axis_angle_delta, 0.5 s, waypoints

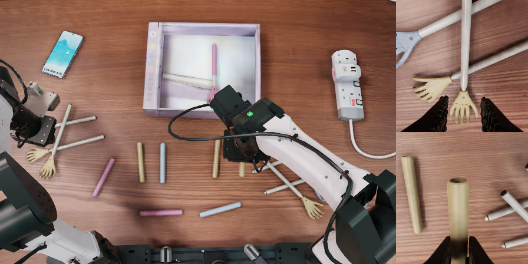R 241 -77 87, 1 -2 -100, -8 -100 2, 12. L 292 408 83, -2 0 -100, -24 -97 1, 25. Camera 40 30 906, 30 0 -95, -2 -100 -1

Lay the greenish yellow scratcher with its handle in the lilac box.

right position: 2.1 1.3 1.2; rotation: 0.18 -0.38 0.91 36.0; gripper: 0.0
left position: -0.9 -0.2 -6.4; rotation: -0.03 0.91 -0.41 2.4; gripper: 2.6
